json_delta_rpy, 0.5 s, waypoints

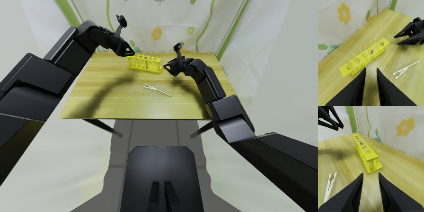R 688 -26 86, 61 70 -37, 75 -66 0, 37. L 704 169 153, 44 -59 -67, -80 -60 0, 26. Base. Camera 217 26 426, 49 -1 -87, 0 -100 1

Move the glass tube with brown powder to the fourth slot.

{"right": {"grip": 0.38}, "left": {"position": {"x": -1.0, "y": 0.6, "z": 1.7}, "rotation": {"roll": 0.0, "pitch": -0.1, "yaw": 0.1}, "grip": 0.27}}
